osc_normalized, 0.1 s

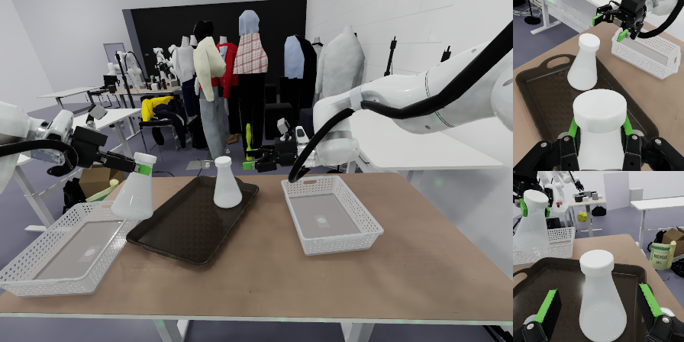R 655 32 171, 6 99 -11, 100 -6 -1, 89. L 514 292 219, 35 -75 -56, -79 -56 25, 49. Camera -15 -41 496, 88 5 -48, 3 -100 -5

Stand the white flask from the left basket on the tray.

[0.000, 0.000, 0.000, 0.000, 0.000, 0.000, -1.00, 0.031, -0.055, -0.033, -0.060, -0.076, -0.040, 0.78]
